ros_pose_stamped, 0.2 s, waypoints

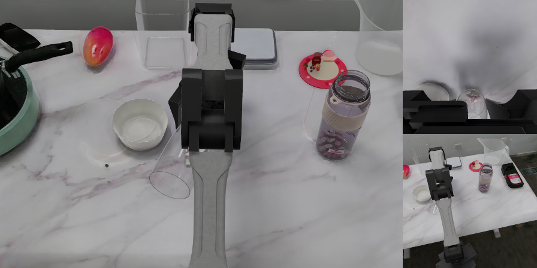R 394 -107 41, -12 14 -98, -64 -76 -3, 74. Camera -285 103 941, 59 -19 -79, -31 -95 0
pose: {position: {x: 0.3937, y: -0.1074, z: 0.0406}, orientation: {x: -0.936, y: 0.340, z: 0.081, w: 0.048}}
gripper: {position: 0.0740}

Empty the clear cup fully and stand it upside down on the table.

pose: {position: {x: 0.3936, y: -0.1130, z: 0.0318}, orientation: {x: -0.935, y: 0.342, z: 0.087, w: 0.026}}
